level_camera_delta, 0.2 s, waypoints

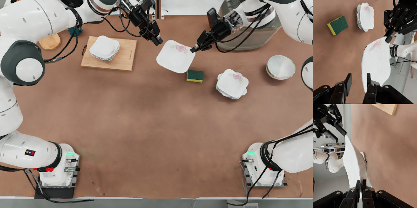R 167 723 546, -81 39 -44, 38 92 12, 7. L 1 707 582, 64 59 -49, 48 -80 -35, 32. Camera 1032, -1 93 36, 100 1 0

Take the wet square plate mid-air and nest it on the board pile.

R499500501500500500493 L503502498500500500501
